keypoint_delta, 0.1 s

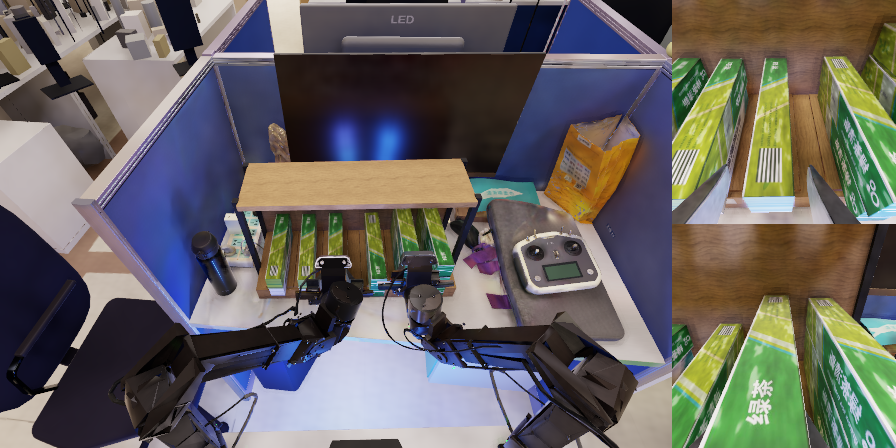R 159 677 477, 2 11 99, 100 -3 -2, 33. L -24 684 446, 0 34 94, 100 1 -1, 53. Camera 849, -2 75 66, 100 3 0

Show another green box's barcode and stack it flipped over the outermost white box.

R500496501510495501488497501 L499501500506503498497502498
